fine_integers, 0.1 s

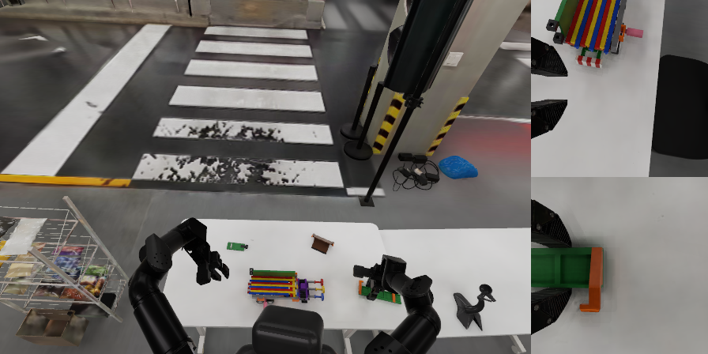R 422 -508 17, 0 0 -100, 97 -25 0, 45. L 436 222 177, -11 -35 -93, -15 93 -33, 27. Camera -95 78 1398, 69 -4 -72, -2 -100 3
42204,-50754,1715,-24841,-19230,12,4540,43564,22205,17737,1915,-29504,5272,2729

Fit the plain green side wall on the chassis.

42206,-50588,4049,-24967,-19031,-110,0,41886,19286,17709,837,-29945,6280,3156
